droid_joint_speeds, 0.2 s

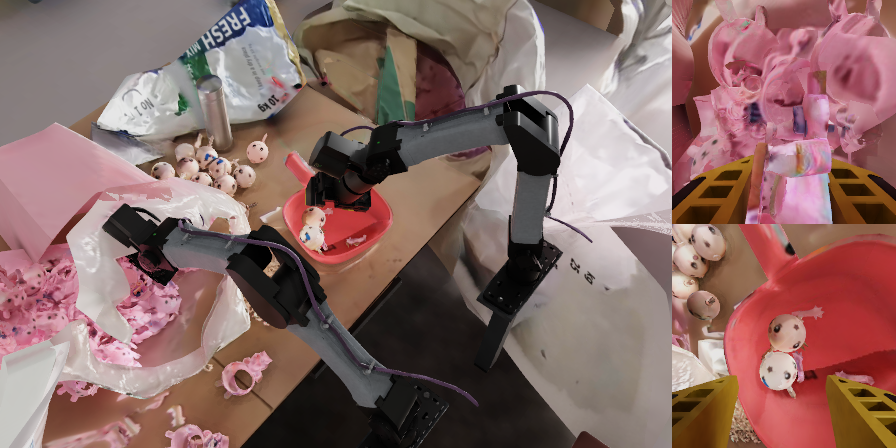R joints 31 98 70 -35 14 72, 371 -46 121, 50 0 -87, -62 -70 -36, 61. L joints 9 136 110 -31 15 86, 583 258 60, 55 -18 -82, -83 -18 -52, 32. Camera -165 580 1137, 39 -46 -80, -77 -64 0

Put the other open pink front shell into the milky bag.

[0.00, 0.00, 0.00, 0.00, 0.00, 0.00, 0.33, 0.00, -0.01, -0.01, 0.00, 0.00, 0.00, 1.00]
